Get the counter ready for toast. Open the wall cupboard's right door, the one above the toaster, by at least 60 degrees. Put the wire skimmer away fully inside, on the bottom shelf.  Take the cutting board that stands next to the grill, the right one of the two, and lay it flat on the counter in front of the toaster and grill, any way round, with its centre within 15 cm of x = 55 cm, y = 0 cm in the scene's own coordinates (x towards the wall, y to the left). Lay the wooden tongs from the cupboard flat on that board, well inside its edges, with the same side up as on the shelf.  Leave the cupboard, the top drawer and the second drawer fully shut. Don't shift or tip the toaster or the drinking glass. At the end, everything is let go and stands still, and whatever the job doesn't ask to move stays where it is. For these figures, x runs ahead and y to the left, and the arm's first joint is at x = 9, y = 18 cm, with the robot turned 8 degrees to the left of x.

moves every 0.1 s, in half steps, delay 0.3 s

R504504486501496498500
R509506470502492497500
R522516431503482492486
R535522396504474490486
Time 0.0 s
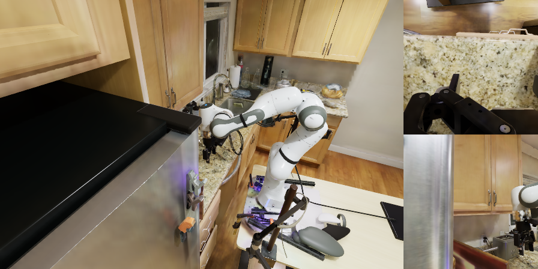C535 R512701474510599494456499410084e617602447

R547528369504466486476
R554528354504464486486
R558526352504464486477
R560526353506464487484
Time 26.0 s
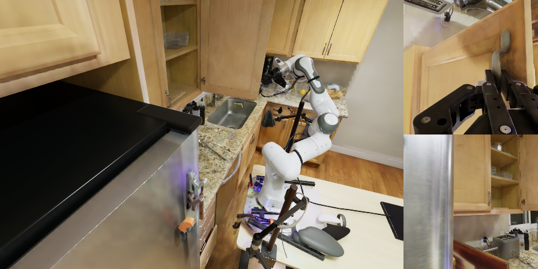C535 R590623579413545481521499402010e670653491

R516490524505512489490
R514490516504508490490
R509490508503506495490
R507490500
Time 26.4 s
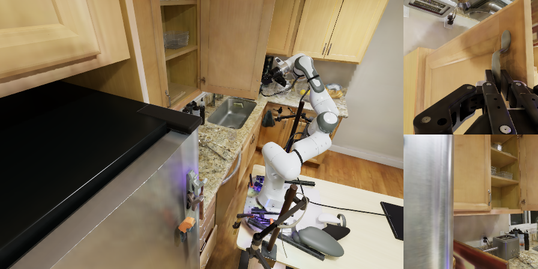C535 R591623581414548484518499402010e669651491

R506490494
R505490492
R505490492
R505490492
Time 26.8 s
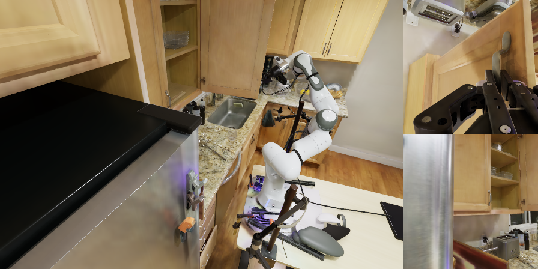C535 R591623583415552487515500401009e667648491

R505490492
R505490492
R505490492
R505490492
R505490492500500504521
R505490492500500504521
R505490492500500504520
R499500494499498502512
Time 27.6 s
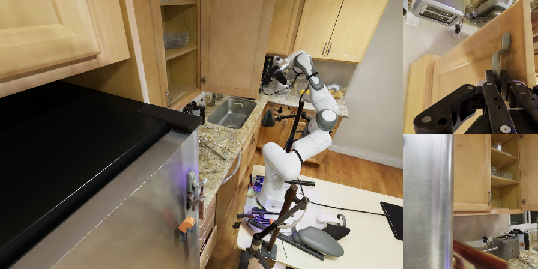C535 R591623583416552487515500401009e668648491

R488512497
R481516500
R482516503
R485512505
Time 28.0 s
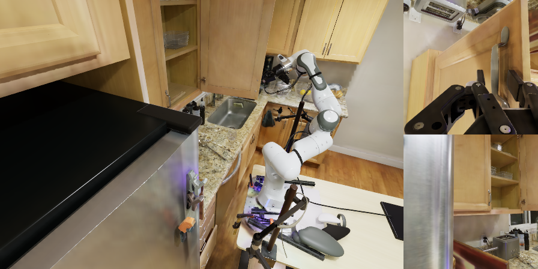C535 R594620582414550489514501401030e668648489

R492508505
R500504504
R505500503
R505498503
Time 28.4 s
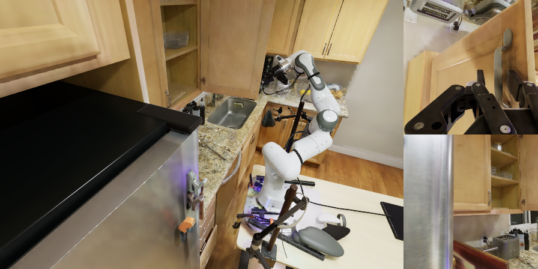C535 R592622582415550486516500401030e668648490

R514498504
R525498506
R550498508
R572500513
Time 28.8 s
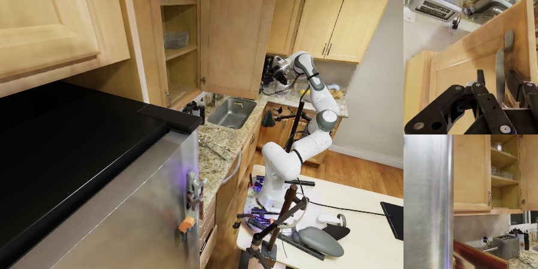C535 R591622582414550486516500401030e668649491

R586496502501506498500
R588494492502510497500
R574486450501524491500
R559476410501534487500
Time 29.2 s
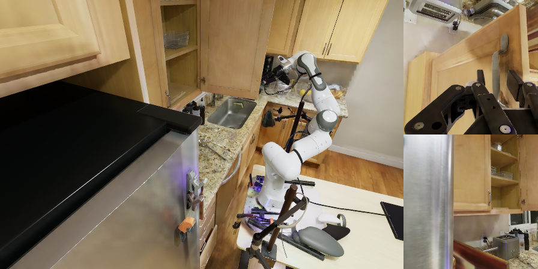C535 R597622582414549486516499401030e668649490

R535468373500544481500
R512468357498552480500
R471478359497552479500
R437488368495552482500
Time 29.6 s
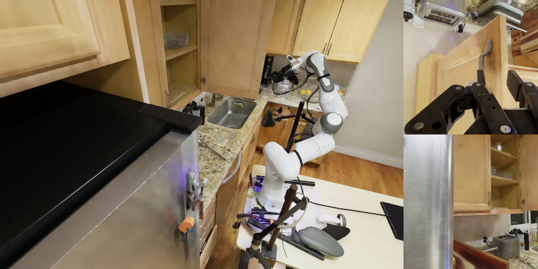C535 R609619577414551494506498400030e672649481

R397498393494544487500
R373502413496538491500
R352508442498528496500
R343508465497520501500
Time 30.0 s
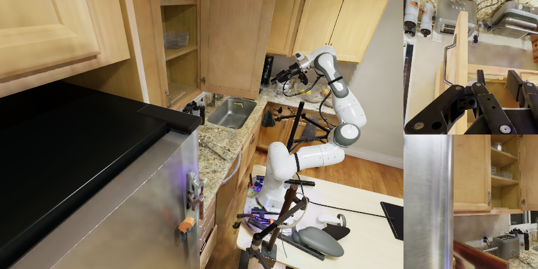C535 R608612556421560514482499402030e677646456

R340510484496514502506
R340510496498512503506
R338506502499512502507
R335502502499510502500
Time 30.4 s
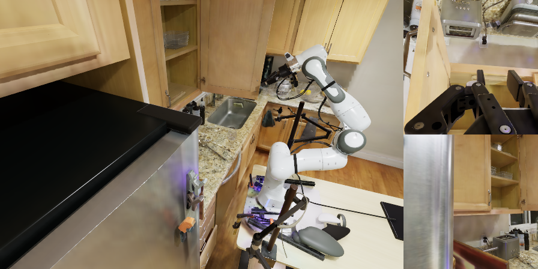C535 R587611547426563524469500405030e675643444

R334500501497510501505
R333498503497510501500
R333498506499510502500
R333498506500510500500
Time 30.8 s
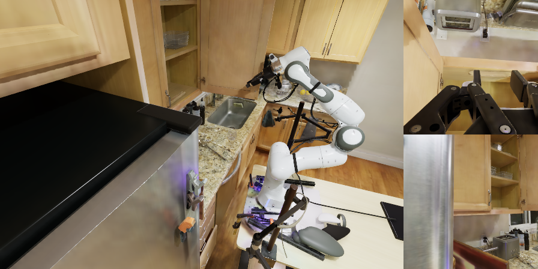C535 R564611545426562527465500406038e671637445

R337500508500510500500
R339500507497510501500
R357498509497510501506
R375496511497510501506
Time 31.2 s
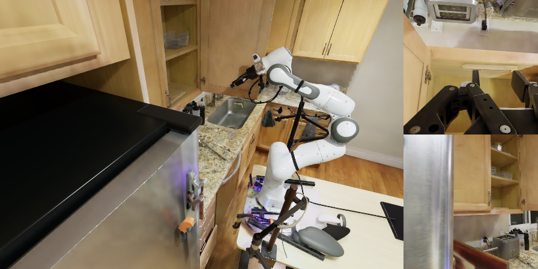C535 R541611545427562530463501407041e664627450

R409492513499508502505
R433490512499508502500
R462490511498506503500
R479490511
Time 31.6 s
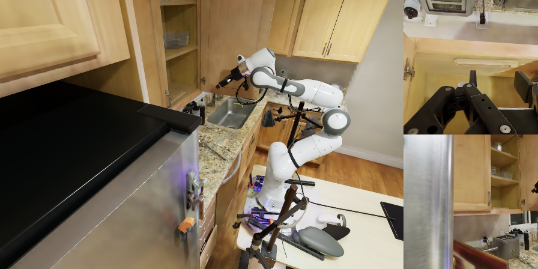C535 R519612544429562532460501409047e653617453

R489490507
R491492506
R492494505
R492494505
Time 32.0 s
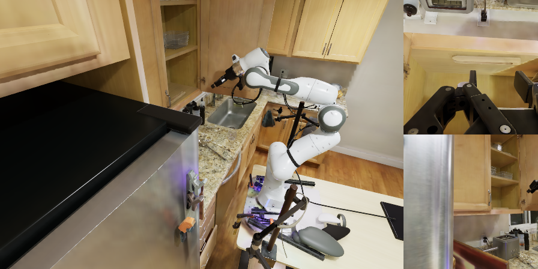C535 R515612545429562534458502409047e649614454

R492496505
R494498506
R495500504
R498500503
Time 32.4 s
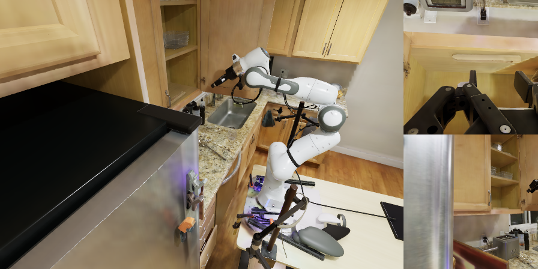C535 R515611545429562533458500409047e649614454

hold
hold
hold
hold
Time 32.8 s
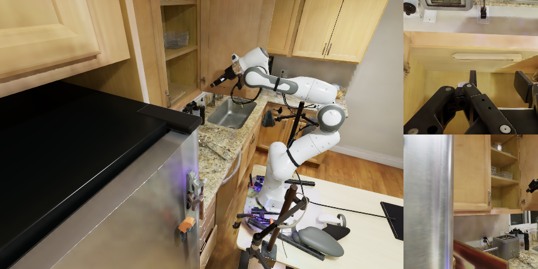C535 R514611545429562534457500410047e648613454

hold
R494506498e496498500
R469518492501498498500e478488493
R434542484502498497500e453472485
R393576478504498493500e420456478
R362622479505500489500e386444471
R348674489504502486500e353438471
R351728508501508484500e328440481
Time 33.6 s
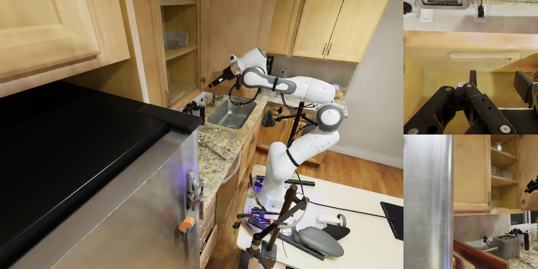C535 R507613543428561532458498409047e643611454

R401682518501508484500e367460489
R421712531498512485500e358470505
R444742536493514484500e352480520
R469798537489520484500e337492537
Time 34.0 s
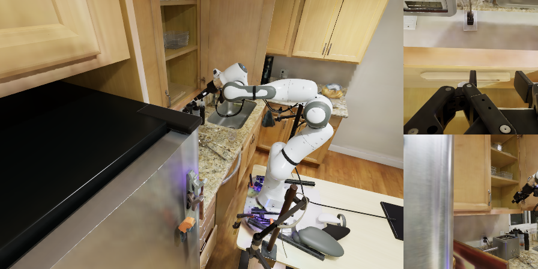C535 R487635540431565532457499410047e627604452

R486736529492516486500e374498534
R514756530492522483500e371508551
R545762526492526483500e377520564
R580784515488530481500e377532579
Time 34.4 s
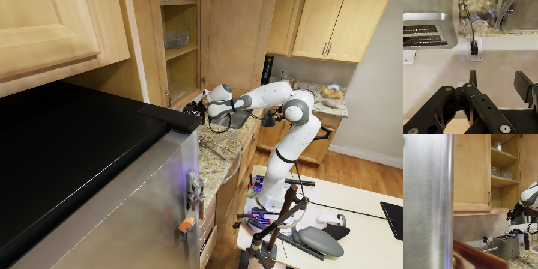C535 R477671544438571533450497414047e606601455

R571714507491524485500e411526562
R585702497491524485500e420534567
R593678488493522484500e432536566
R605668479493522484500e443538568
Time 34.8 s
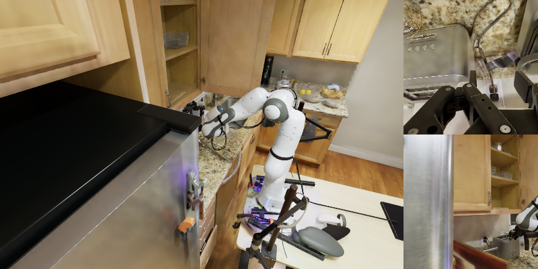C535 R483710547450578537438496422047e587603464

R601646474495518482500e453536563
R575602479497512486500e470526547
R544552487498504492500e486514526
R519516493
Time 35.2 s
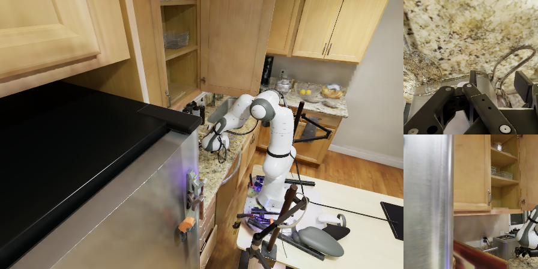C535 R496738546461584538427497432047e576608474

R509496496
R505490496
R505490496
R505490496
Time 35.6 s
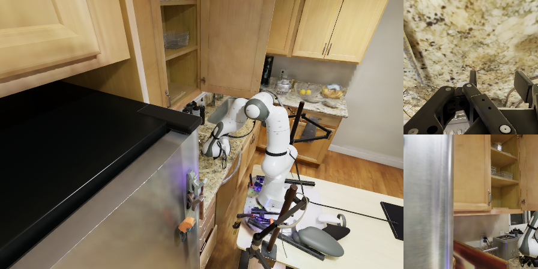C535 R503749544467586538424499436047e571612479

R508492495
R508494495
R506496494
R503498495
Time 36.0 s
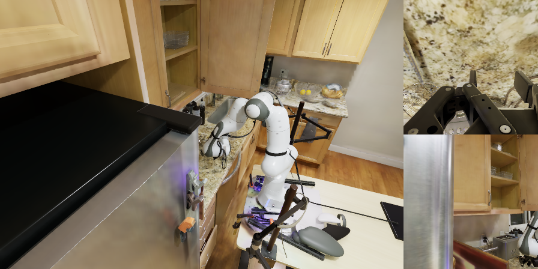C535 R503749544466586538424499435047e572612480

hold
hold
hold
hold
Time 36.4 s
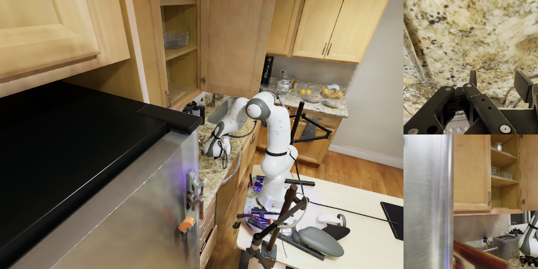C535 R504748544466586538425500434047e573611479

hold
R502502511
R507504523502502501500
R518508549502502504500
R528512572
R535520591504504505500
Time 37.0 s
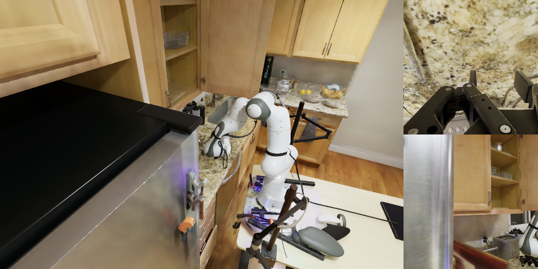C535 R504748544466586539425500434047e573611479

R539526603504506505500
R533528606505506508500
R524528608504504509500
R521528610504504509500
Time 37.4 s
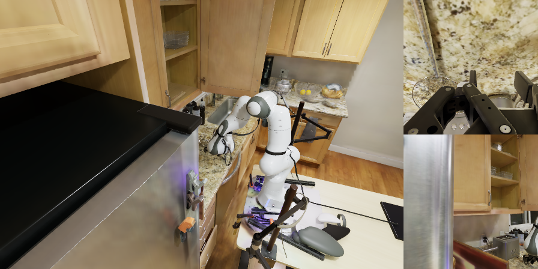C535 R509748554466585540426502433047e577612484

R519528612504504509500
R511538599504504509500
R502548584504504509500
R489566559502504508500
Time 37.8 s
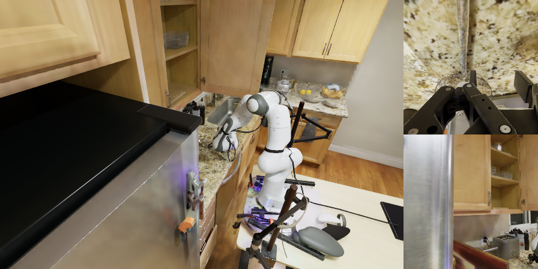C535 R517750570464583543425502434047e582616495

R477578540500502507500
R474580526
R479576522
R484564521
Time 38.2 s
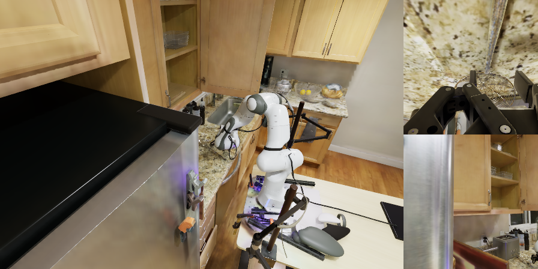C535 R520754578463582544424501435047e585621503

R488554519
R491542518
R494532517
R494524517
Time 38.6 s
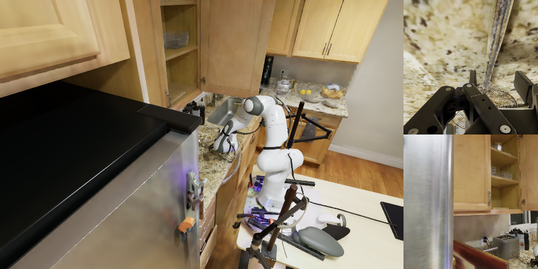C535 R517764579461582543424499435047e583628511

R495518516e479520508
R496516514
R496516514
R494514510
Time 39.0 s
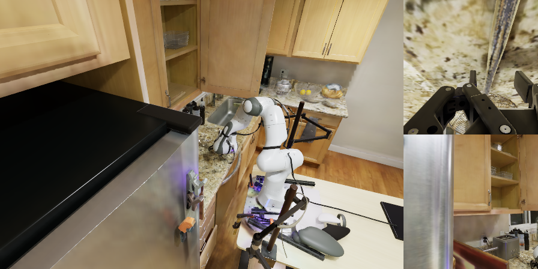C535 R517766580461581543424498435047e583631513

R492512509
R494510506
R497506505
R501504503
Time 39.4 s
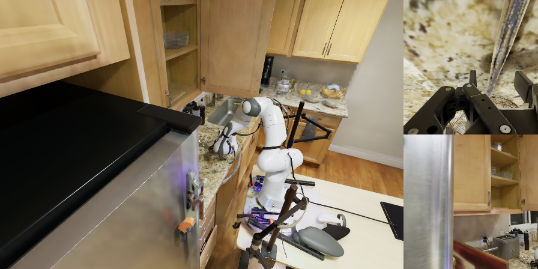C535 R517767581462581544425500434047e582631513

hold
hold
hold
hold
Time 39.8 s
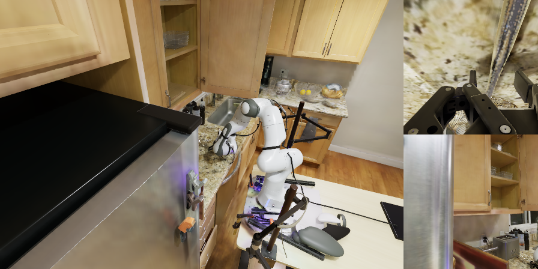C535 R516768582462581544424500435047e580633514

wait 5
R501498498500500500460
R501498498500500500460
R501498498500500500460
R501498498500500500465
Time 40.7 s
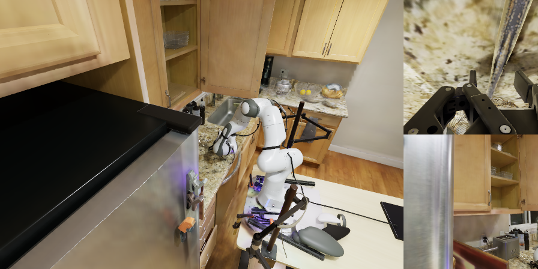C535 R516768582462581544424500435046e580633514

R501498498500500500474
R501498498500500500483
R501498498500500500487
R501498498500500500487
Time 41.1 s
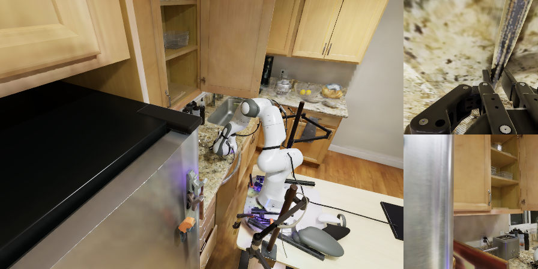C535 R516768582462581544424500435015e580633514

R501498498500500500487
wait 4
R501486498
R501474498
R501442498
R501412498
R510386485495504497490
R518370471492508495490
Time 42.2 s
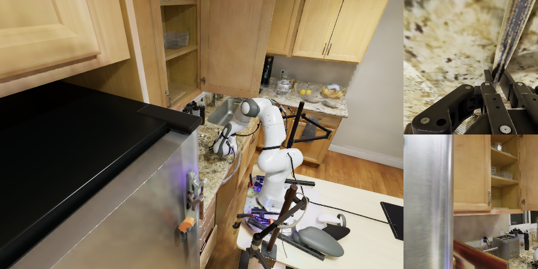C535 R516767582461581545424500435013e581631512

R530358448487514494490
R538352429485518493490
R543350416483520494490
R545348410483522494490
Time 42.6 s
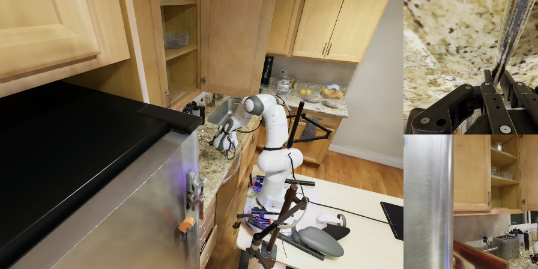C535 R516753581462581545423499436013e583622503

R543346406484522495490
R544346407484524495490
R543348409487522494490
R539348411487522494490
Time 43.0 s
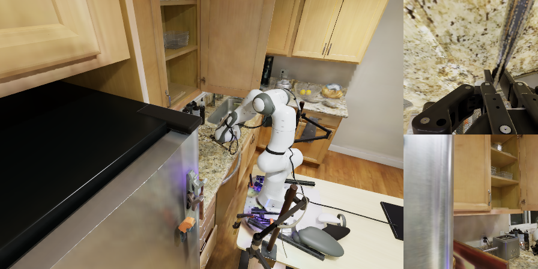C535 R521733572468585542418497443013e588607479

R529348417488520497490
R519348422488520500490
R503348431490518505490
R491348440492516509490
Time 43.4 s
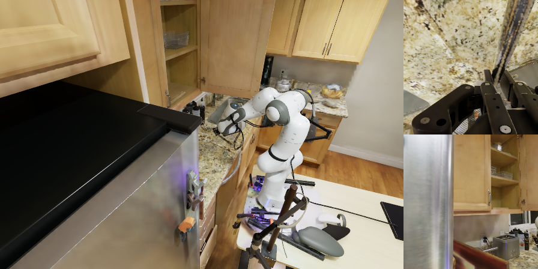C535 R527713561475589538412496453013e595601451

R474348451491514514490
R462348459492512516490
R448348470493508519490
R437350477494506520490
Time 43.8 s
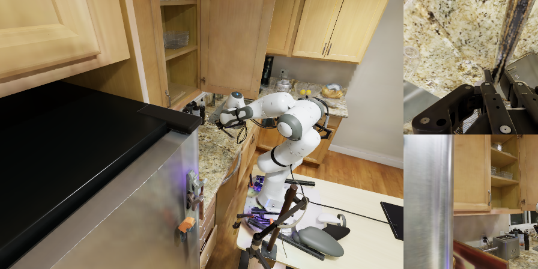C535 R531693552480590538407495462013e601604430

R424350485495504523490
R415350492494504525490
R405350501495502527490
R396350508496500528490
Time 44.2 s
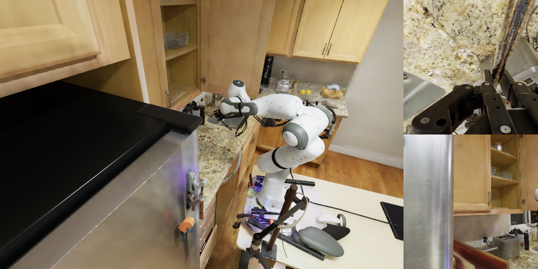C535 R527672548476589539406489468013e604607421

R390352513498498529490
R382356518497498531490
R378358520497498531490
R376358521497498531490
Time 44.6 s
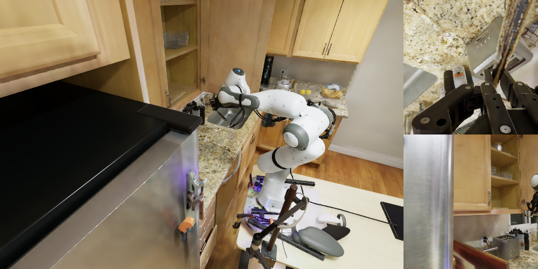C535 R518652547468585542407479471013e604607420

R377358522498496529490
R379356523498496529490
R391370523499496528490
R402384524498496525490
